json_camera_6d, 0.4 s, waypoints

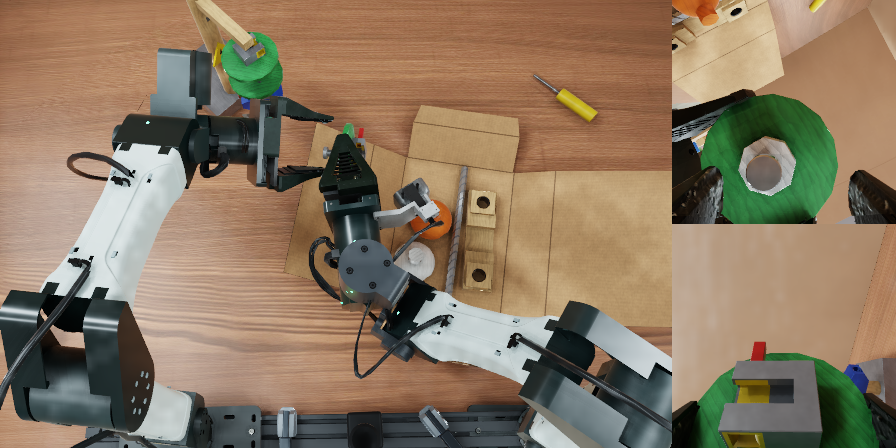R 13 -85 735, -11 -94 31, 11 30 95, 78. L -18 -100 729, 94 0 33, 8 -97 -21, 55. Camera 890, -5 -32 -95
{"right": {"position": [0.013, -0.085, 0.735], "rotation": [0.987, -0.142, -0.074, 0.114, 0.300, 0.947], "gripper": 0.078}, "left": {"position": [-0.018, -0.100, 0.729], "rotation": [-0.320, -0.228, 0.919, 0.077, -0.974, -0.215], "gripper": 0.055}}

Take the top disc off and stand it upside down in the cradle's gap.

{"right": {"position": [0.014, -0.085, 0.735], "rotation": [0.987, -0.141, -0.075, 0.115, 0.300, 0.947], "gripper": 0.037}, "left": {"position": [-0.003, -0.091, 0.738], "rotation": [-0.343, -0.187, 0.921, 0.067, -0.982, -0.174], "gripper": 0.055}}
